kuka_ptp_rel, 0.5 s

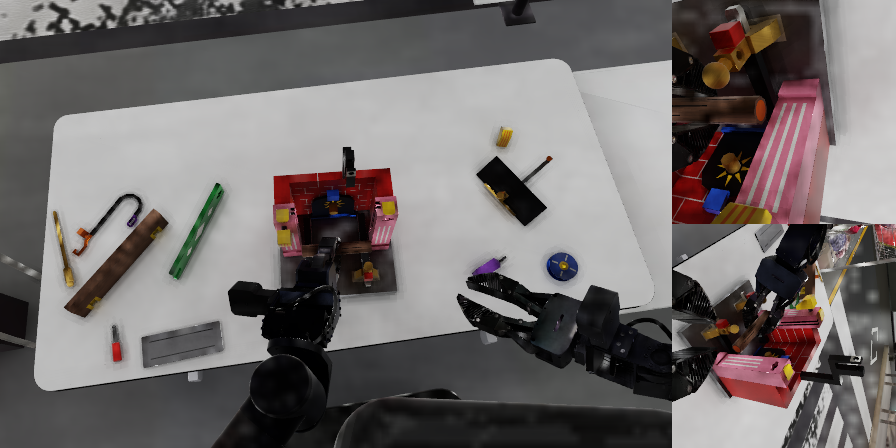R joints -12 -91 79 -131 -38 -21 -18, 259 -173 214, 62 63 -47, 72 -70 1, 21. L joints 1 19 -45 -105 113 -29 34, 410 11 76, 65 -34 -68, 71 -8 70, 23. Camera 141 58 925, 35 -7 -93, -19 -98 0

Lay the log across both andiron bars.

R: GRIP(20.8)
L: PTP_REL {A1 -2.64, A2 0.89, A3 -2.08, A4 2.29, A5 2.80, A6 -0.72, A7 -2.01}
L: GRIP(0.0)
